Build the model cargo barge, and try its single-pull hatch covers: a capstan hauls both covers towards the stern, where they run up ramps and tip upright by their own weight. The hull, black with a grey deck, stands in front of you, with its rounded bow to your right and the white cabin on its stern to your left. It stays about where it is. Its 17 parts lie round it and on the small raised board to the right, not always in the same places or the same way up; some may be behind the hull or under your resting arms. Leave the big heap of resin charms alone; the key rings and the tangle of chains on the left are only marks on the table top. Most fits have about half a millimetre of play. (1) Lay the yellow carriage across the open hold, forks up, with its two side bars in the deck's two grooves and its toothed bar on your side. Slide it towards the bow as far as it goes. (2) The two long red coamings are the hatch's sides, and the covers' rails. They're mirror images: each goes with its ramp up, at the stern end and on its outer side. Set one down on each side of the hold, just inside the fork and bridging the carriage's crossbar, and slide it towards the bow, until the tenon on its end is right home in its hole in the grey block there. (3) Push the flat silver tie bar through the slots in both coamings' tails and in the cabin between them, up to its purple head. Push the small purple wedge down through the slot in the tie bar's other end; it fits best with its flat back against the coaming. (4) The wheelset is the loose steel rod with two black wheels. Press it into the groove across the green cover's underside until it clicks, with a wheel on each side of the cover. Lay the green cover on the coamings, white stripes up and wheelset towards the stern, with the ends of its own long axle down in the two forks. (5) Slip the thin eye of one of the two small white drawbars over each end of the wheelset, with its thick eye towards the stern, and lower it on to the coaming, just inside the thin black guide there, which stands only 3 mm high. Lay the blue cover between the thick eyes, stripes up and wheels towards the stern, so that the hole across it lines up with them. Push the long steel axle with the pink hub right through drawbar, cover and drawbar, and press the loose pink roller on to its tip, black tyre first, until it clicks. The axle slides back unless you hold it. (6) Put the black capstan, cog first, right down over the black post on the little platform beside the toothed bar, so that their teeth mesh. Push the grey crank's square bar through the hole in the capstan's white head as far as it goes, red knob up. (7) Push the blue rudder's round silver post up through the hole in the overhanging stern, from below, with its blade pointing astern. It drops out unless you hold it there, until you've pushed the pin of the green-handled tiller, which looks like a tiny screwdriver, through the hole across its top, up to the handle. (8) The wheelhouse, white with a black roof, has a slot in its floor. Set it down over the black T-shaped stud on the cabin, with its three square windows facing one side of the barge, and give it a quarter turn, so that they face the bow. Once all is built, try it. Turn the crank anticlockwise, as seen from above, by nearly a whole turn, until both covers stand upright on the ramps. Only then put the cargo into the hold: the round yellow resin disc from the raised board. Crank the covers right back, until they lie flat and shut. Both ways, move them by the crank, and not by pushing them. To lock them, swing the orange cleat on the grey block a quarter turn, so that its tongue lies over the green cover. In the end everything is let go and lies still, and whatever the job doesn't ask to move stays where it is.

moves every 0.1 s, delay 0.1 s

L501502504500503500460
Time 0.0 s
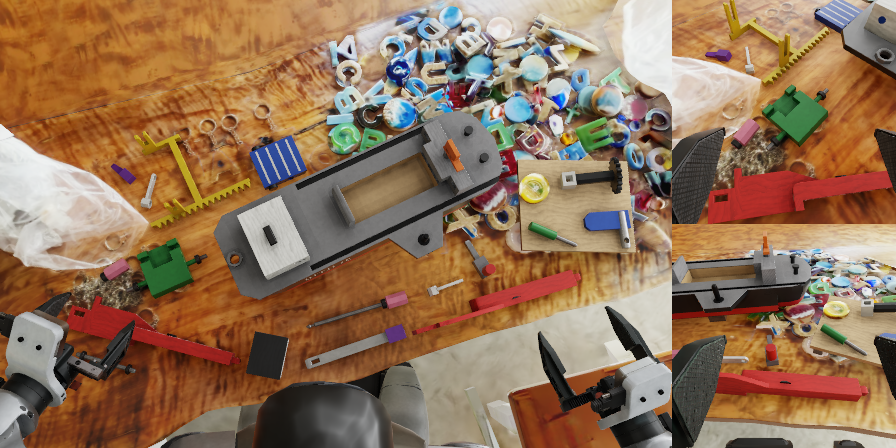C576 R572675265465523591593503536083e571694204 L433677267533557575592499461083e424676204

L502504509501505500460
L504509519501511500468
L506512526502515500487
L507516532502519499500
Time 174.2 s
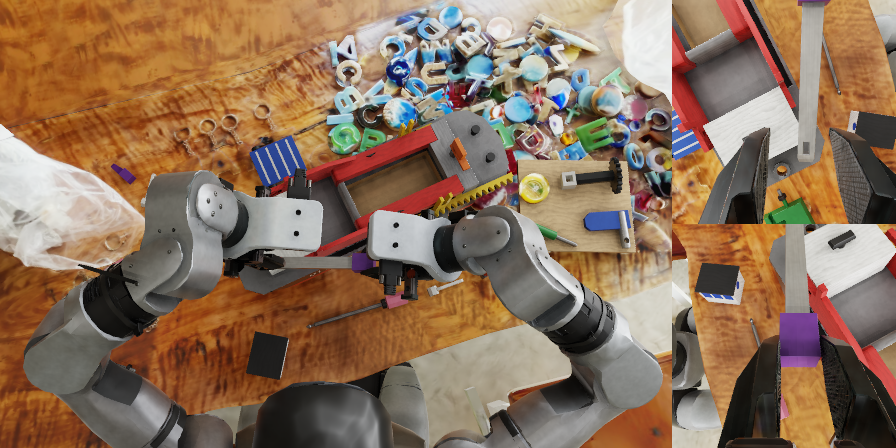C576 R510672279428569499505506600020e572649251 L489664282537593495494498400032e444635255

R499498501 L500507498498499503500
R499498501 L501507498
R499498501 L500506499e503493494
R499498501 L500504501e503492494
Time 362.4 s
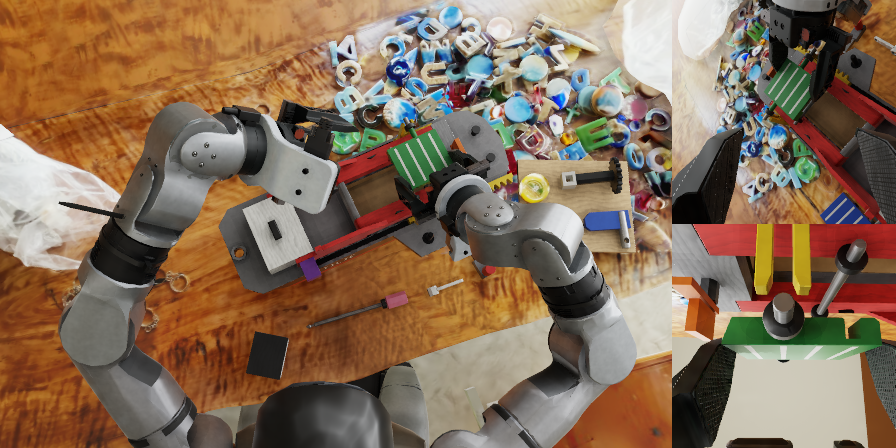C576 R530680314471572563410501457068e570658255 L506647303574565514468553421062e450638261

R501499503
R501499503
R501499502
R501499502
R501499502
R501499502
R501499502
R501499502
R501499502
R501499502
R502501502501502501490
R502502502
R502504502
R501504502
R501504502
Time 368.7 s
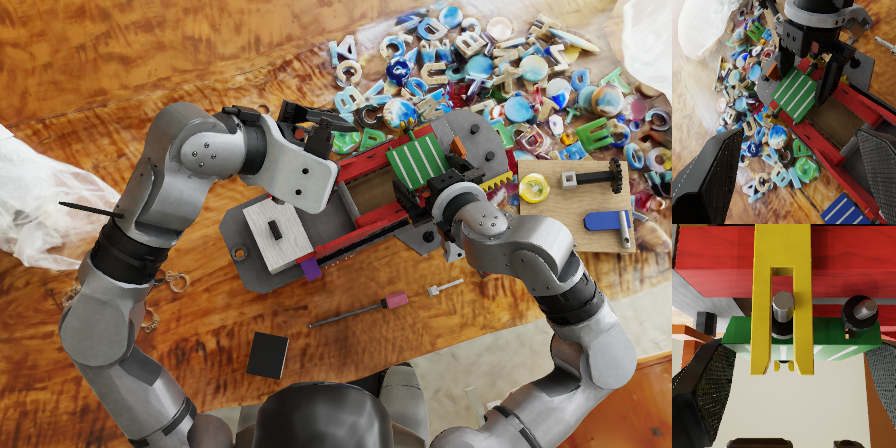C576 R530685315470569566409501458068e572662254 L506647303574565514468553421062e450638261

R501514497496500498490
R502514496496500498490
R502514496496500498490
R501514497496500498490
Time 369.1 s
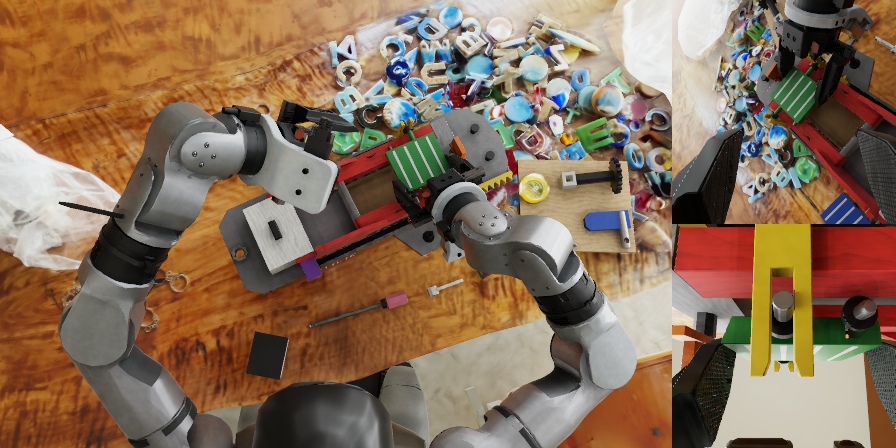C576 R530686315470568567409501458068e572662254 L506647303574565514468553421062e450638261

R501513497495500498490
R501513497495500498490
R502514497495500498490
R501513497496500498490
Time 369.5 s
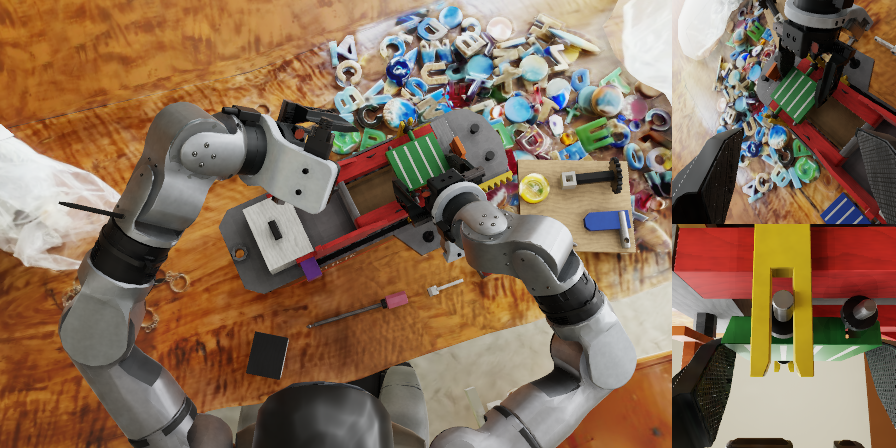C576 R530686315470569566409501458068e572662254 L506647303574565514468553421062e450638261

R501513497496500498490
R502513497496500498490
R501514497496500498490
R501513497496500498490
R502513497496500498490
R502514497496500498490
R501513497496500498490
R501513497496500498490
R502513497496500497490
R502514497495500497490
R502515498495499497490
R502516498495499497490
R503517499495499496490
R502516498495500496490
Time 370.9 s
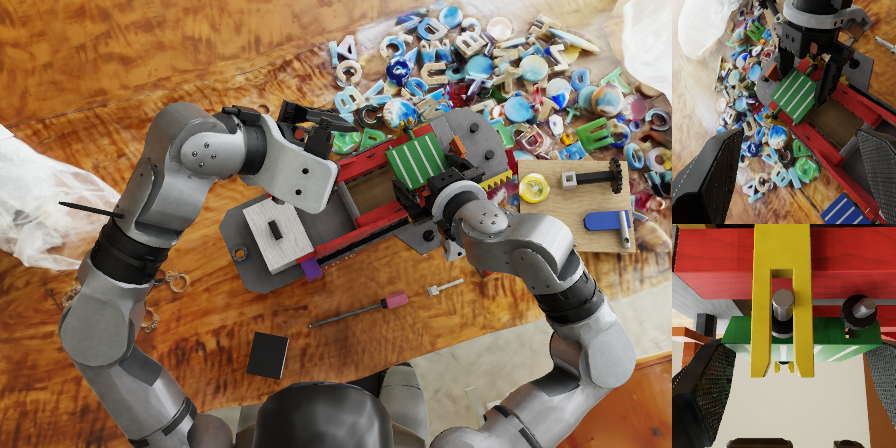C576 R530686315470569566409500458069e572662254 L506647303574565514468553421062e450638261

R501516497495500496490
R500515496495500497490
R499515495495500497490
R500515497495500498490
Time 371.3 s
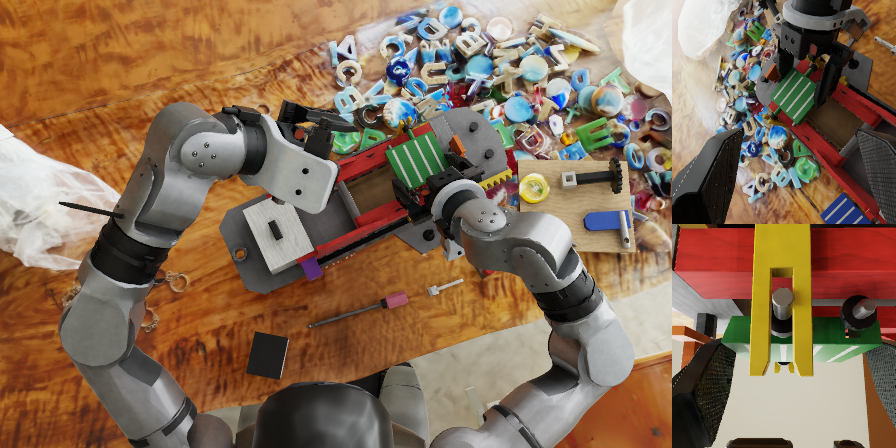C576 R530686315471570566409501458069e572662254 L506647303574565514468553421062e450638261

R501515498495500498490
R502515497496500498490
R502515495496500498490
R502515496496500497490
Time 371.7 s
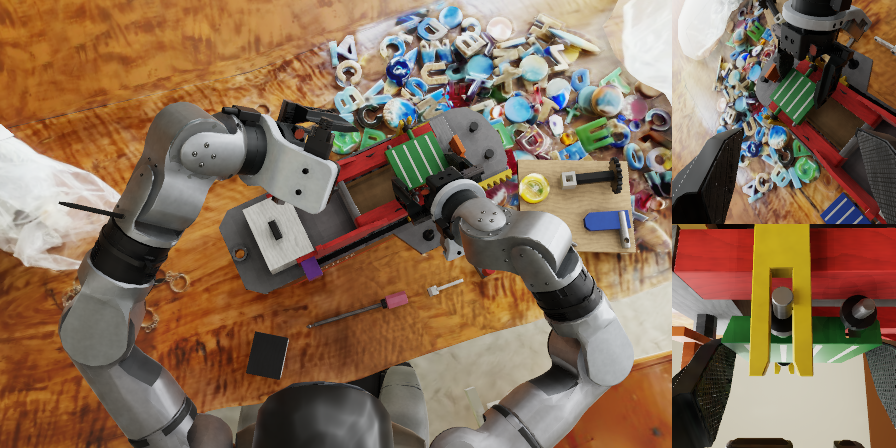C576 R530686315470569566409501458068e572662255 L506647303574565514468553421062e450638261

R501516496495500497490
R502516497495500497490
R501515497495500498490
R501515497495500498490
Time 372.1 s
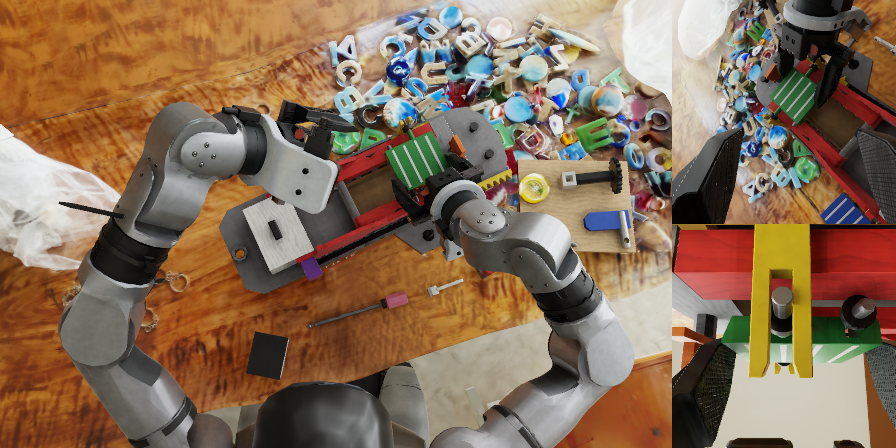C576 R530686315471569566409501458068e572662254 L506647303574565514468553421062e450638261

R501515497495500498490
R502515497495500498490
R501515497495500498490
R501515496495500497490
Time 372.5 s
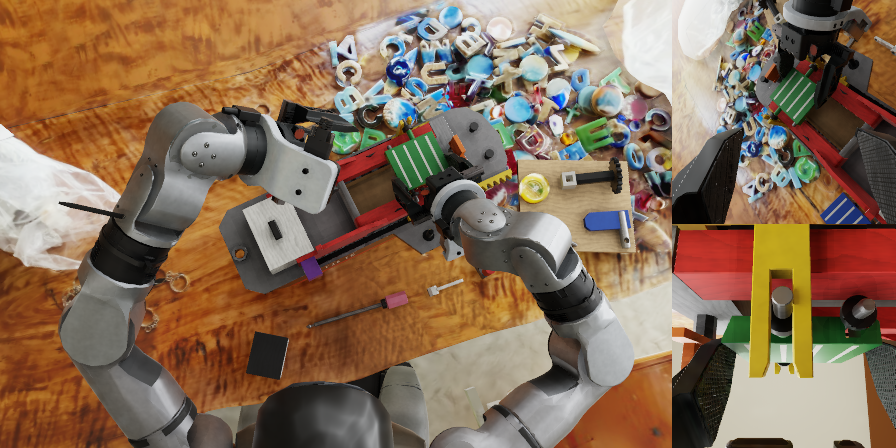C576 R530686315470570565409501458068e572662254 L506647303574565514468553421062e450638261

R502515496495500497490
R501515496496499498490
R502515497496500498490
R502515497496500497490
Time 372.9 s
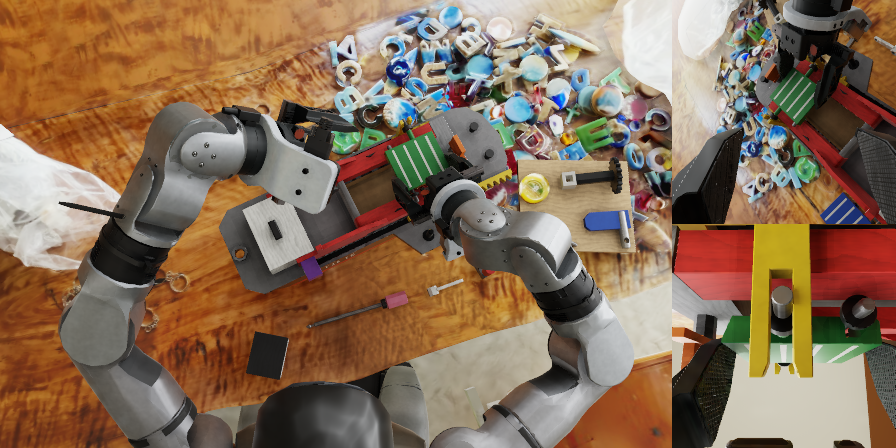C576 R530686315470569566409501458068e572662255 L506647303574565514468553421062e450638261

R502515496495500497490
R502515496495500497490
R501515496495499497490
R501515497495500497490
R502516497494499497490
R502517498494499496490
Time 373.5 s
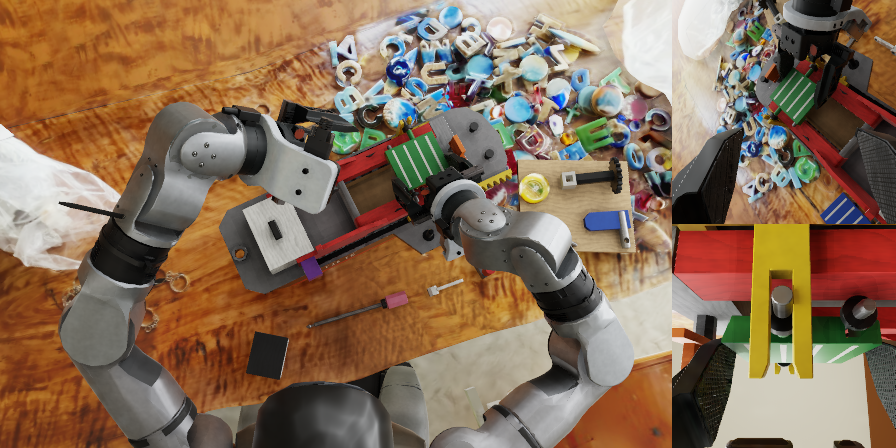C576 R530686315470570565409501458068e571662255 L506647303574565514468553421062e450638261

R503518498494499496490
R503518498493500496490
R502518497494500496490
R502518496494500496490
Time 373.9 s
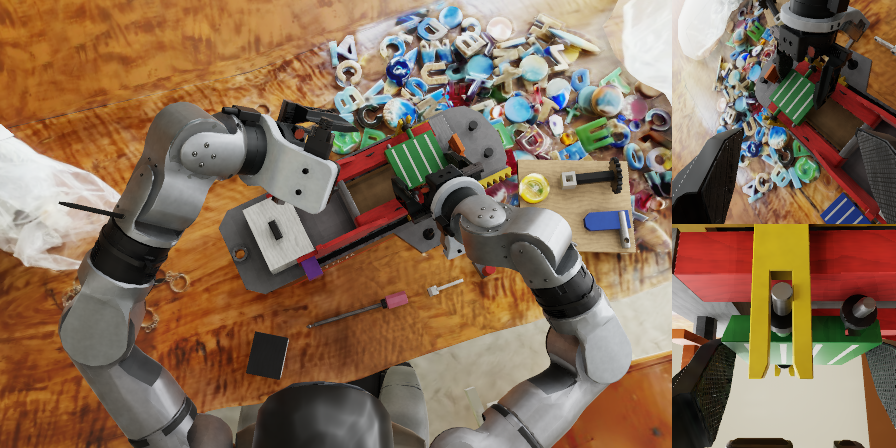C576 R530686316470571564410501457068e571662255 L506647303574565514468553421062e450638261

R500517495495500496490
R499517495495500496490
R500517496495500497490
R501517498495500498490
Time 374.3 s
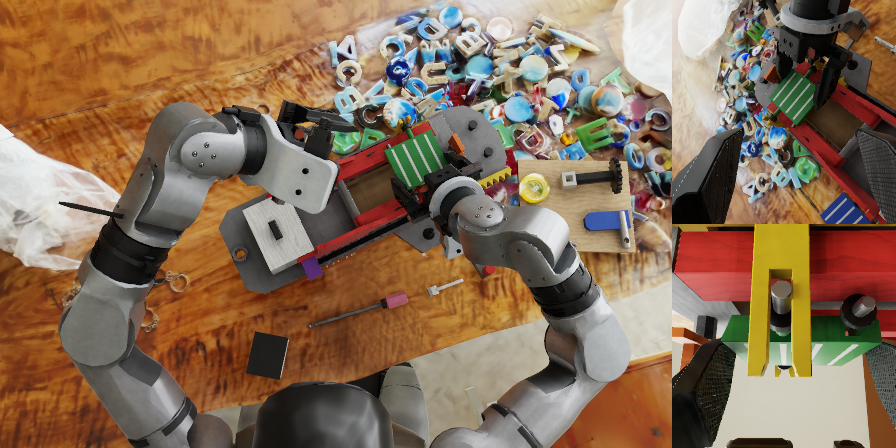C576 R530686316472571564409502458068e571662256 L506647303574565514468553421062e450638261

R502517496495500498490
R503517495495500498490
R502517495495500497490
R502517496495500497490
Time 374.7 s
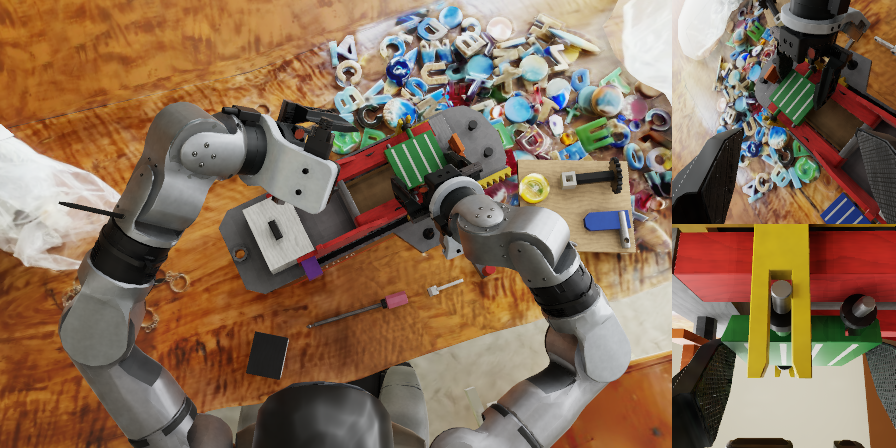C576 R530686316471571564409501458068e571662256 L506647303574565514468553421062e450638261

R502518496494500497490
R502517496494500497490
R502517496494500497490
R502517496495499497490
R502517496495499497490
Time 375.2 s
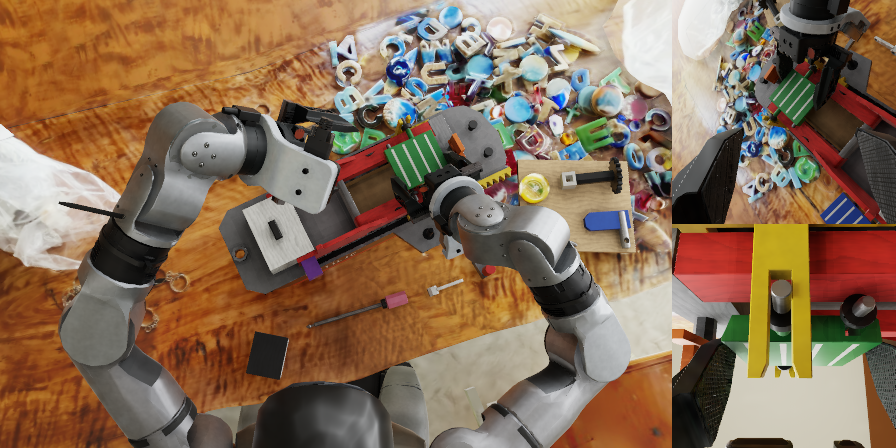C576 R530686316471571564409501458068e571661256 L506647303574565514468553421062e450638261

R502517496495500497490
R502517496495500497490
R502517496495500497490
R502517496495500497490
R502517496495500497490
R502517496495500497490
R502517496495500497490
R502517496495500497490
R502518497493500496490
R503519497492499496490
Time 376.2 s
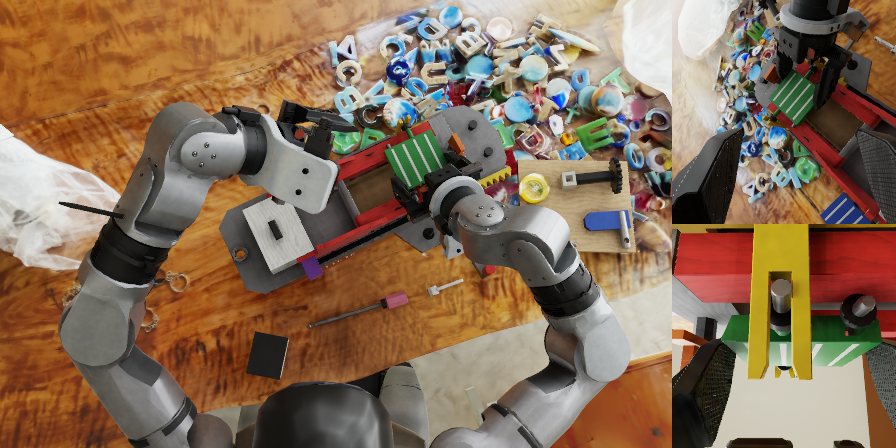C576 R530686316471572564409501457068e570661256 L506647303574565514468553421062e450638261

R505520498491500495490
R504521498491499495490
R504520497492500495490
R503520496493500495490
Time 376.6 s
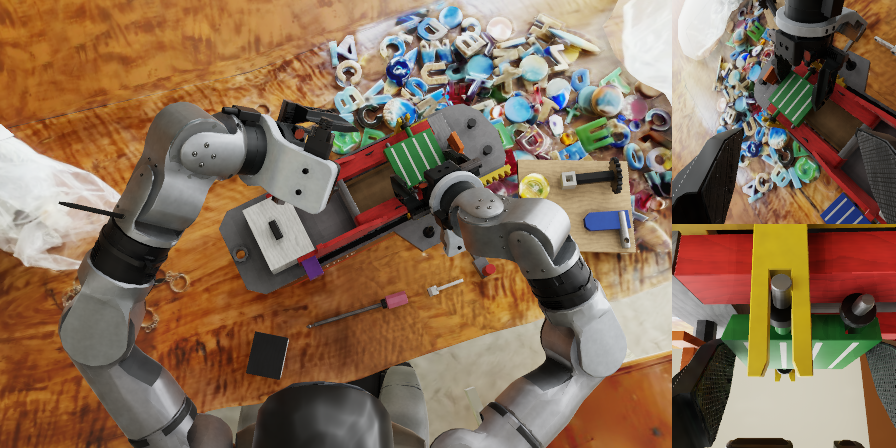C576 R530687316471574560410500456069e569661257 L506647303574565514468553421062e450638261

R501520494494501495490
R500519494494501496490
R501519495494500496490
R503519497494499497490
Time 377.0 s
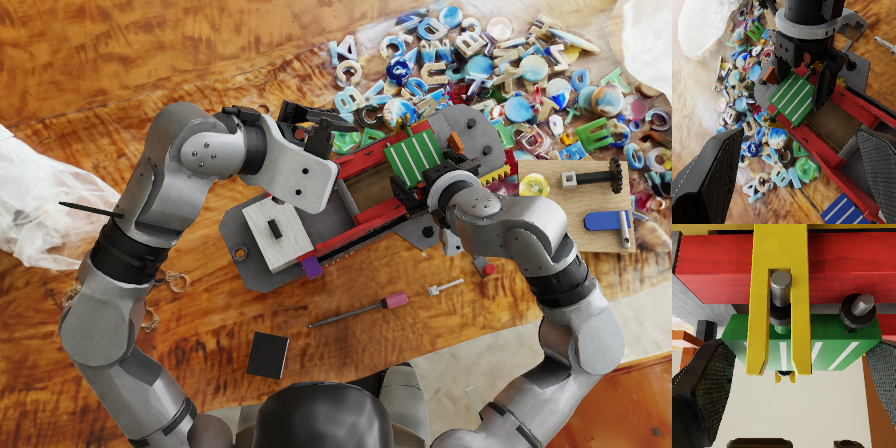C576 R529687316472575561409501458068e569660257 L506647303574565514468553421062e450638261

R504519496494499497490
R504519494495500496490
R504519494495500496490
R502519495495500496490
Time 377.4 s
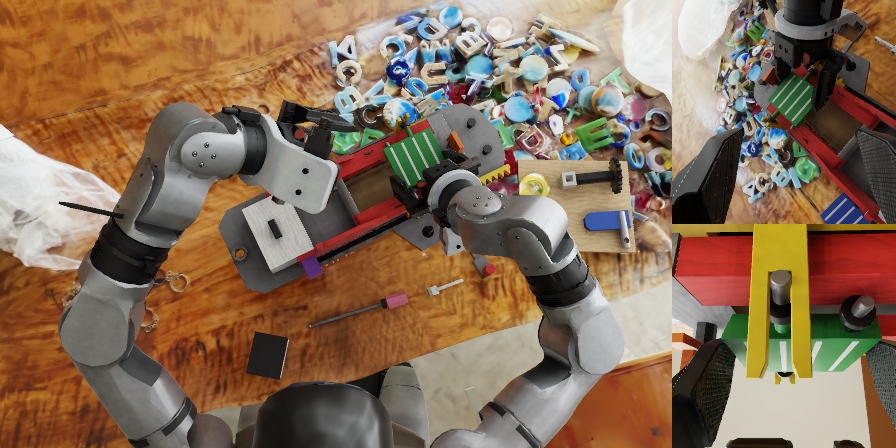C576 R529687316472574561410501457068e569660257 L506647303574565514468553421062e450638261

R502519495494499496490
R502519495494499496490
R503518495494500496490
R504518496495500497490
R503518496495500497490
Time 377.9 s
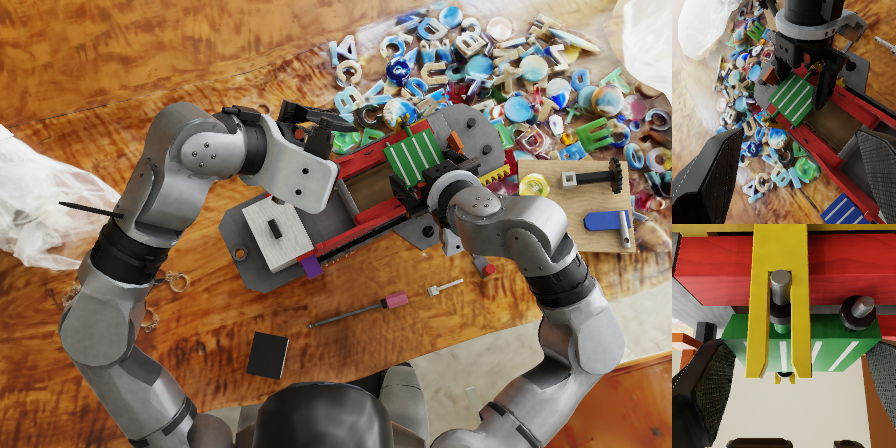C576 R529687316472575560410501457068e569660257 L506647303574565514468553421062e450638261

R502518495494500496490
R502519495494500496490
R503519495494500496490
R503519495494499497490
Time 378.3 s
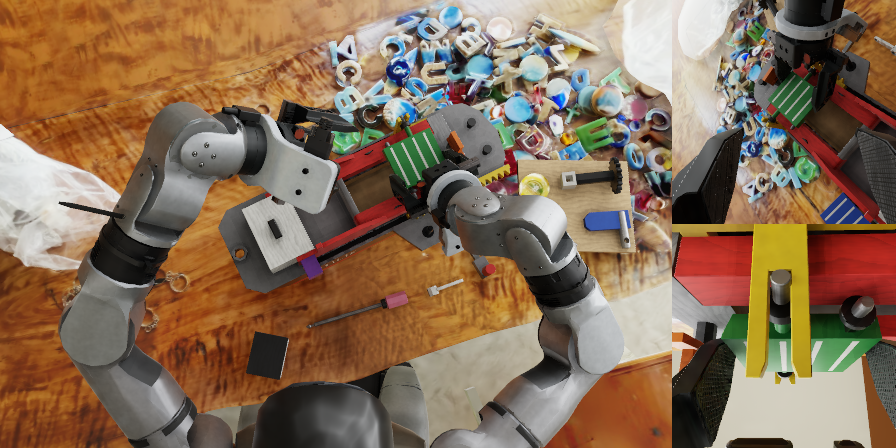C576 R529687316472575560410501457068e569660258 L506647303574565514468553421062e450638261

R503519495494499497490
R503519495495499496490
R502519495495500496490
R502519495495500496490
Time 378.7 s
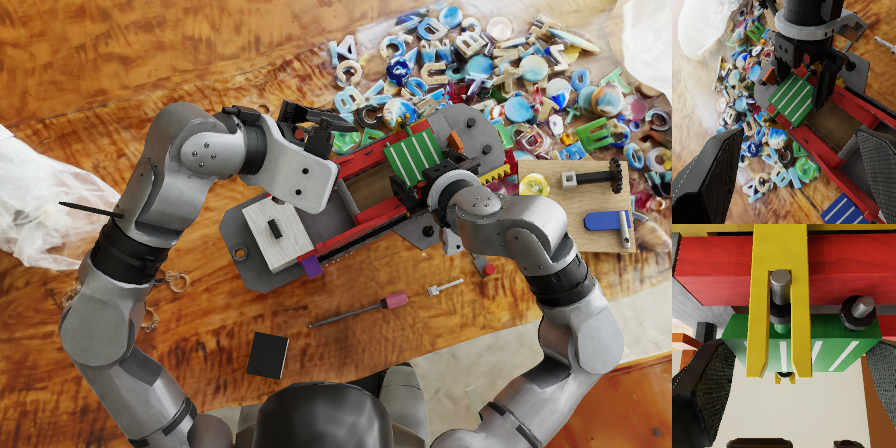C576 R529687316472575560410501457068e569660258 L506647303574565514468553421062e450638261

R502519495494500497490
R502519495494500497490
R503519495494500497490
R502514496495499498490
R501509497496499499490
R501505499498499499490
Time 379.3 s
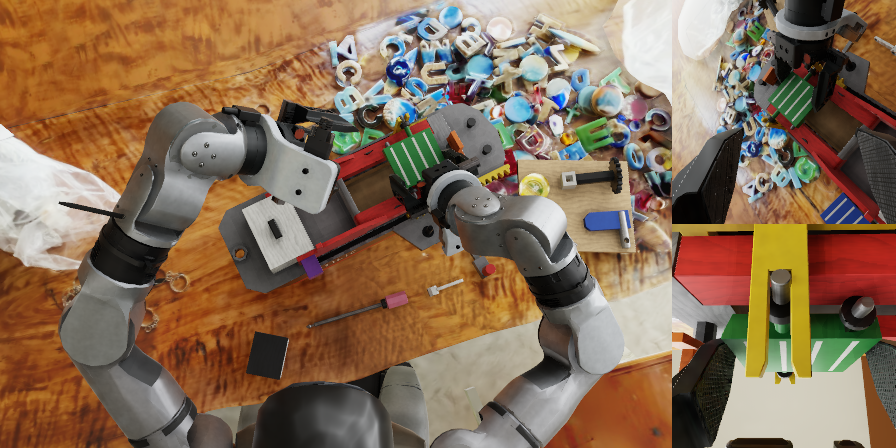C576 R529687316472575560410501457068e569660258 L506647303574565514468553421062e450638261

R500502500499499499490
R501501499497499498490
R501500498494500497490
R501500498493500496490
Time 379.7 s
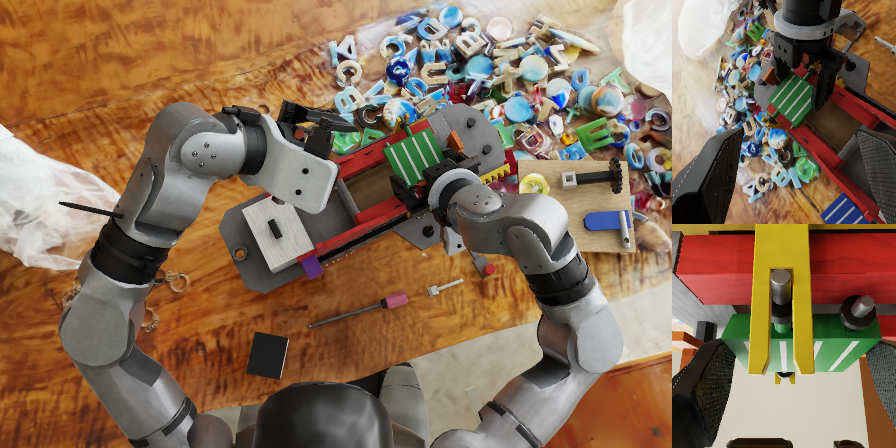C576 R530687316472576558410501456068e567659258 L506647303574565514468553421062e450638261

R501500498492500496490
R502500497493500497490
R501500497494500497490e494486501
R502501497495500497490e496486500
